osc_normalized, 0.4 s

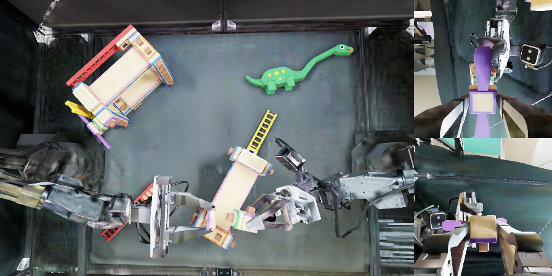R -106 -44 313, -28 94 22, -1 -23 97, 30. L -102 32 317, -2 -100 0, 100 -2 1, 30. Camera -6 5 862, 10 6 -99, 0 -100 -6

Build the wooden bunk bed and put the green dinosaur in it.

[0.001, 0.003, 0.001, 0.000, 0.000, 0.000, 1.00, 0.002, -0.003, 0.001, 0.000, 0.000, 0.000, 1.00]
